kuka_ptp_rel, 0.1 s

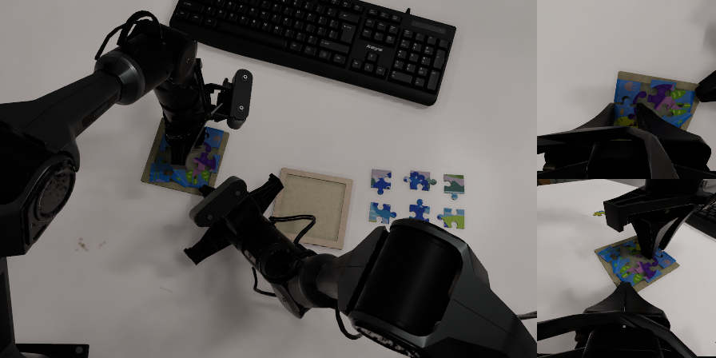R joints 65 129 -48 26 -46 -8, 270 95 14, 62 61 -50, 70 -72 0, 0. L joints -26 125 -83 -2 54 69, 368 120 16, 1 -4 -100, -100 7 -1, 29. Camera 7 -9 852, 33 2 -94, 3 -100 -1

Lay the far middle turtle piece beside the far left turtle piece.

L: PTP_REL {A1 -0.03, A2 -0.24, A3 -0.20, A4 0.01, A5 0.40, A6 -0.05}
L: GRIP(26.7)
